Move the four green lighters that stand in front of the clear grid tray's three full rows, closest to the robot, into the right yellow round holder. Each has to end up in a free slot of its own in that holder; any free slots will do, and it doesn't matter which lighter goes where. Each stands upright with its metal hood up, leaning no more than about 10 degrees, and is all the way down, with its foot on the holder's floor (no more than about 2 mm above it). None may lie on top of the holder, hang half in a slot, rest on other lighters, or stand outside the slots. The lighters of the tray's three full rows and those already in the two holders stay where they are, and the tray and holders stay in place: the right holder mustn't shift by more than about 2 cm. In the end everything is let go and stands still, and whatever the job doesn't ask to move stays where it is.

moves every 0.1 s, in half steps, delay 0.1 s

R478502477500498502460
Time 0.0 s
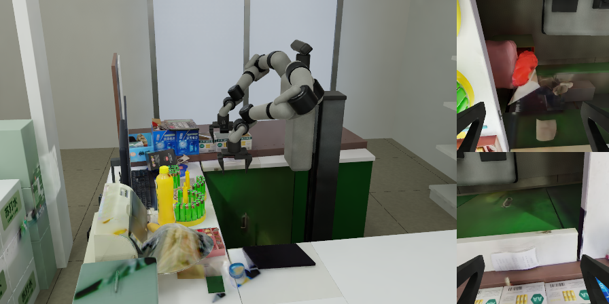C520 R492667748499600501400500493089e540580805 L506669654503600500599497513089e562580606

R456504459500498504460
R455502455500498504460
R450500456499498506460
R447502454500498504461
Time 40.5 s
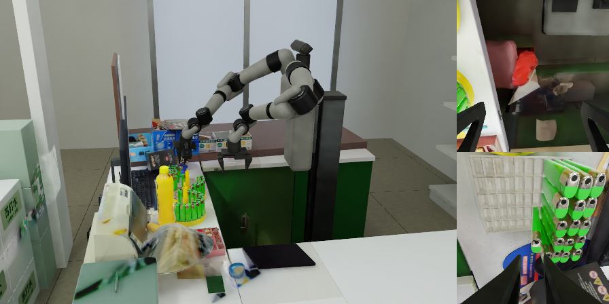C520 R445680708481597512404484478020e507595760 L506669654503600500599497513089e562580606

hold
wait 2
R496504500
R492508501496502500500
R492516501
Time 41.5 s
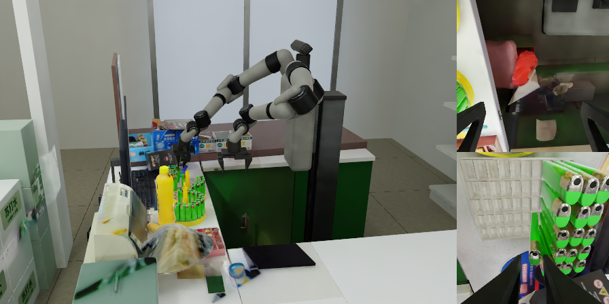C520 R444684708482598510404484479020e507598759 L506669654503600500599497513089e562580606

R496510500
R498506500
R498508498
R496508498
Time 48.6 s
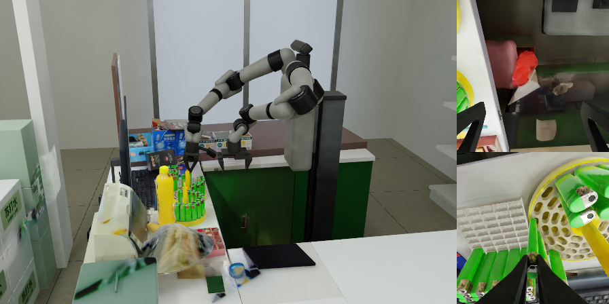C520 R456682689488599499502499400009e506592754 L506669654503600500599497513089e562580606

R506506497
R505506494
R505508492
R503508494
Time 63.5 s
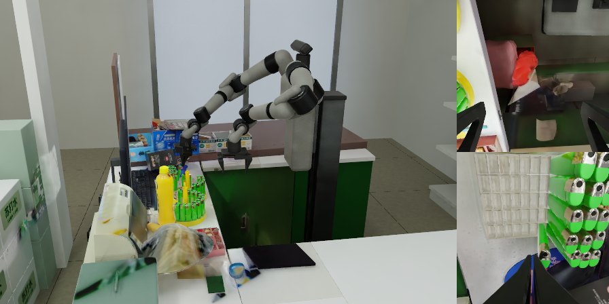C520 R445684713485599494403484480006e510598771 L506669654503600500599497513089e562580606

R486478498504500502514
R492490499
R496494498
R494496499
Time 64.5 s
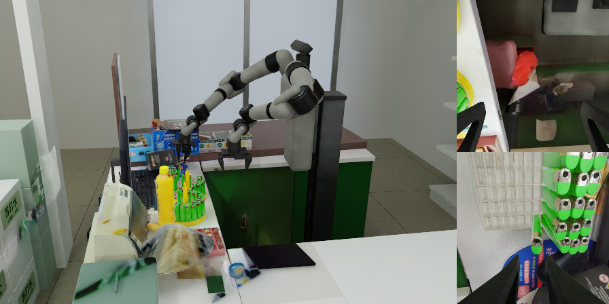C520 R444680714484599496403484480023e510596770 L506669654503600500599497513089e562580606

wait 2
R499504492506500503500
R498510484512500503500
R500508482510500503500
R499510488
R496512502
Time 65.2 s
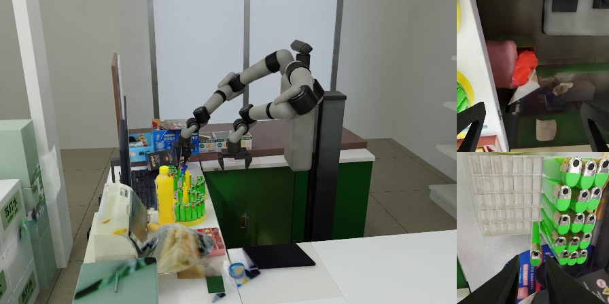C520 R444682710483599501404484479023e509597766 L506669654503600500599497513089e562580606

R495516508
R498518504
R496514500
R496508498
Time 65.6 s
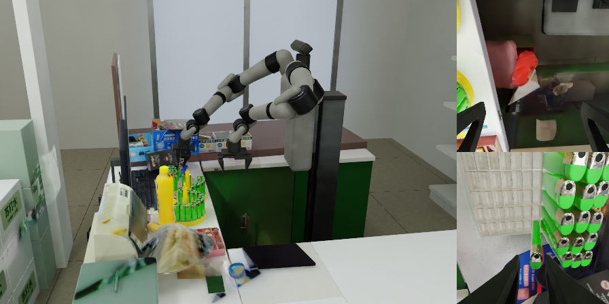C520 R444684712484599502403484480023e509598765 L506669654503600500599497513089e562580606

R494508497
R492510497
R494510497
R496504496500498502483
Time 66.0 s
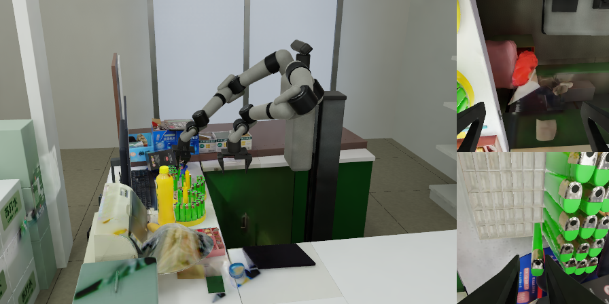C520 R444687712484599503403485480023e509599765 L506669654503600500599497513089e562580606

R496500496500498502483
R498500498498500502492
hold
hold
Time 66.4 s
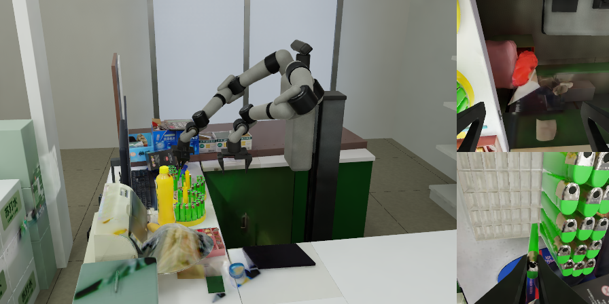C520 R443687712483598503404484479009e509599764 L506669654503600500599497513089e562580606

hold
hold
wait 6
R504478496
R508454497
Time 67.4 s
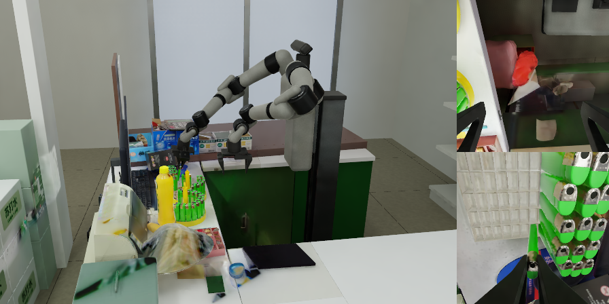C520 R442687712482598502404483479009e509599764 L506669654503600500599497513089e562580606

R513430495502488496500
R510420505504480496500
R509424511507470495500
R508432519507466495500
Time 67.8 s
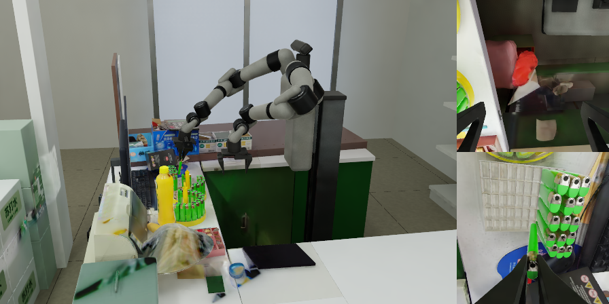C520 R445673708484599499406484468009e509591768 L506669654503600500599497513089e562580606

R515440506507464495500
R523444494507464495500
R533462477507464495500
R536476468507464495500
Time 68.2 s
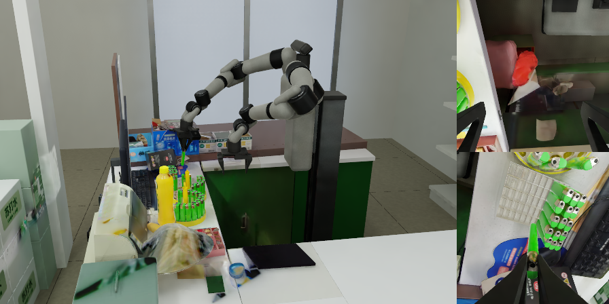C520 R449662706489599497417489445009e511582771 L506669654503600500599497513089e562580606

R538492464509462493500
R539498460509462493500
R539500452507460495500
R537502454506462497500
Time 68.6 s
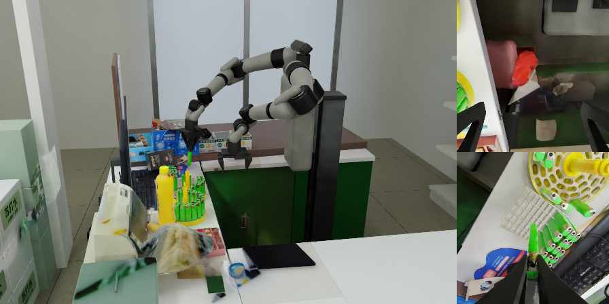C520 R458660697494600496435493425009e511580769 L506669654503600500599497513089e562580606

R526520463507462495500
R516536466507462495500
R498550480507470495500
R493550489507476495500
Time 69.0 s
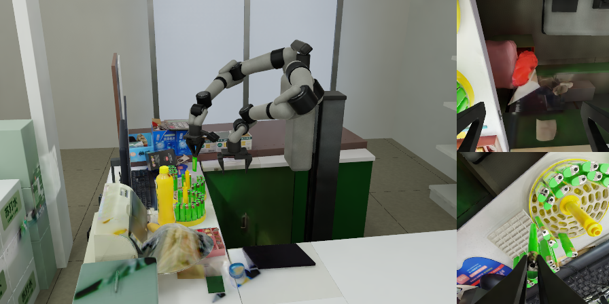C520 R463665688498600497458497409009e509583764 L506669654503600500599497513089e562580606

R486540496506482497500
R488522499504490500500
R492518501
R493518505
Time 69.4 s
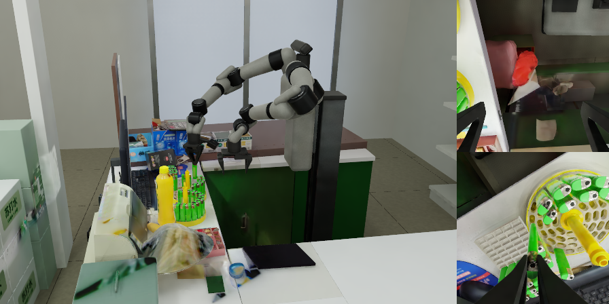C520 R463672686501600499469499405009e507588759 L506669654503600500599497513089e562580606

R493522507
R491518505
R492514503
R493514505
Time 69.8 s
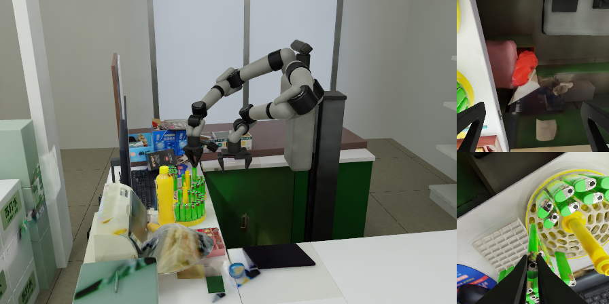C520 R462675686501600499469499405009e507590758 L506669654503600500599497513089e562580606

R493514505
R493514507
R493512507
R493508507
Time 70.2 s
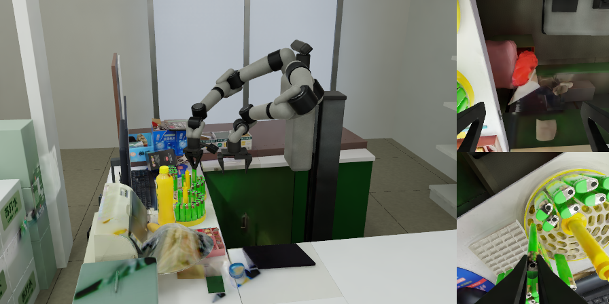C520 R462677686501600499468499405009e507591758 L506669654503600500599497513089e562580606

R495506506
R495504506
R495504508
R493504507
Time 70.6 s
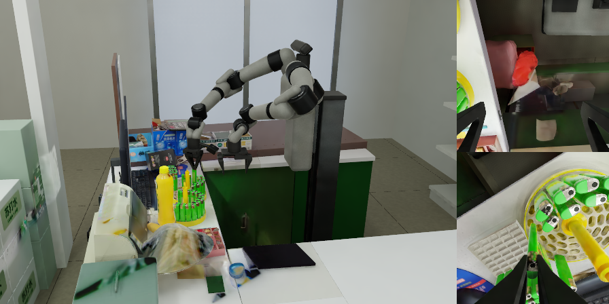C520 R462677686501600499468499405009e507592758 L506669654503600500599497513089e562580606

R493502505
R496500504
hold
hold
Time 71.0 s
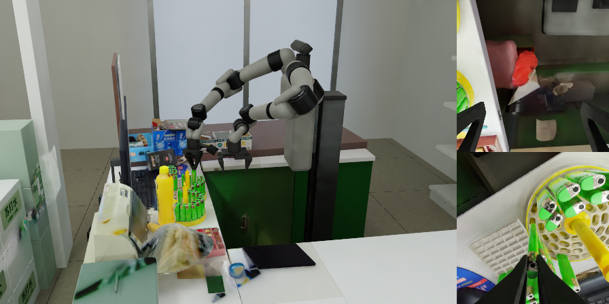C520 R461678687500600500468500405009e507592757 L506669654503600500599497513089e562580606

R500504502
R501508506
R503508506
R501508506
R500510502
R502514502
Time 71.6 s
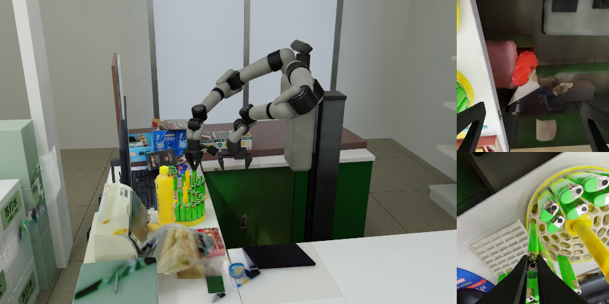C520 R462679687500600500469500405009e507592757 L506669654503600500599497513089e562580606

R500516504
R502512502
R502510500
R502512500
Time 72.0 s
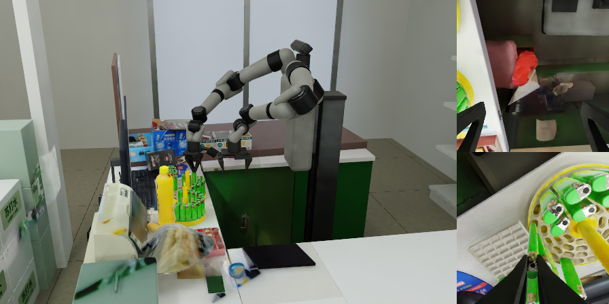C520 R461681688500600500468500405009e507593757 L506669654503600500599497513089e562580606

R502510500
R504508498
R506504497
R505504492
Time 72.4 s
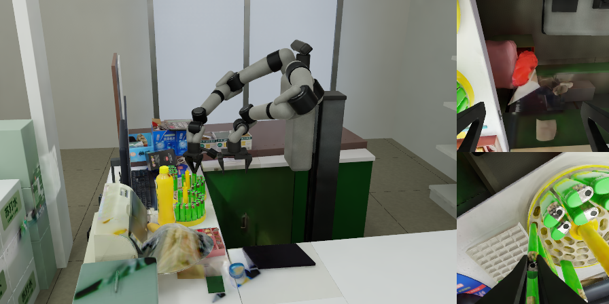C520 R462682688500600500468500405009e507594757 L506669654503600500599497513089e562580606

R501504492
R498504496
R494504503
R497502506
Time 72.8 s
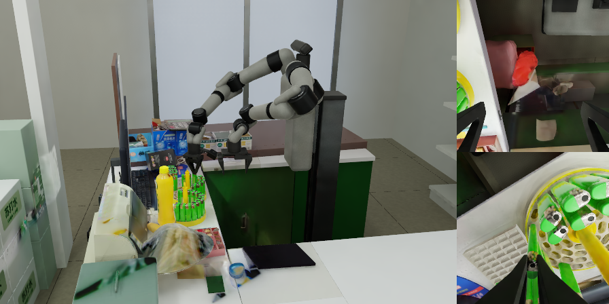C520 R462683687500600500469500405009e507594756 L506669654503600500599497513089e562580606

R501504506
R502506502
R500510500
R502512498
R500512500
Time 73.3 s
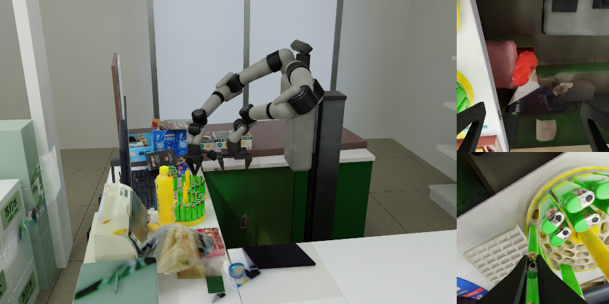C520 R462684687500600500469500405009e507595756 L506669654503600500599497513089e562580606

R500508500
R500504500
hold
hold
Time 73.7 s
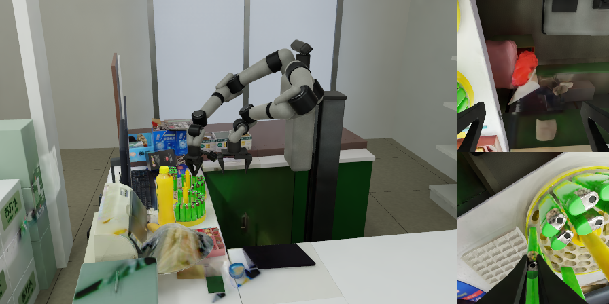C520 R462685687500600500468500405009e507596756 L506669654503600500599497513089e562580606

R500502500500500500513
R500500500500500500513
R500500500500500500510
hold
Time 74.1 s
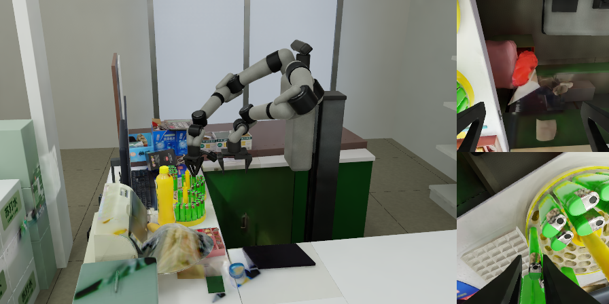C520 R462685687500600500468500405020e507596756 L506669654503600500599497513089e562580606

hold
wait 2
R500474500
R500450500
R488430503
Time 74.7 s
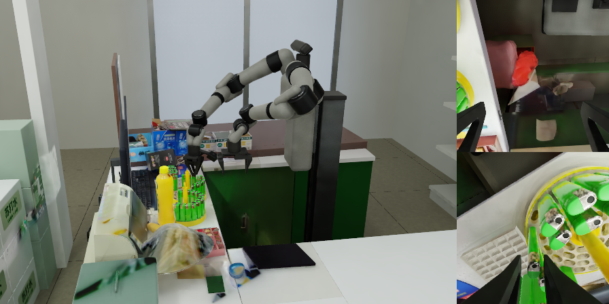C520 R462683686500600499469499405020e507595756 L506669654503600500599497513089e562580606

R472430517
R463448522
R466468520
R472484519
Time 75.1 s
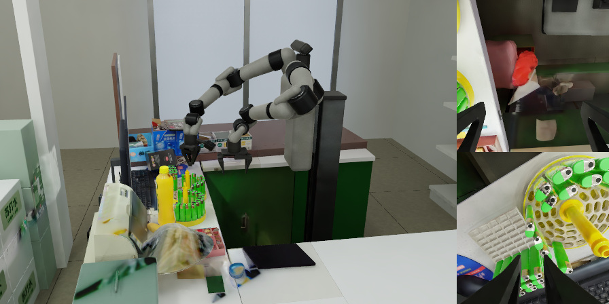C520 R457672688499600499470499405020e506589757 L506669654503600500599497513089e562580606

R478488514
R481488510
R487488507
R489490505
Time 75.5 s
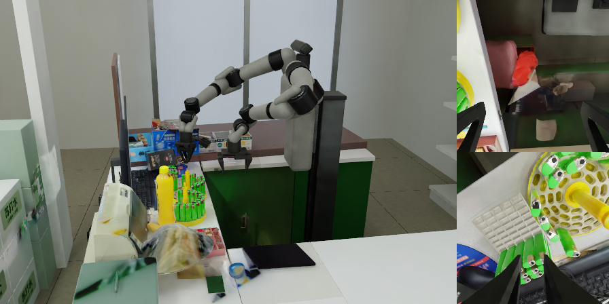C520 R453671691499600499469499405020e506589757 L506669654503600500599497513089e562580606

R489490505
R489490505
R491490505
R491492505
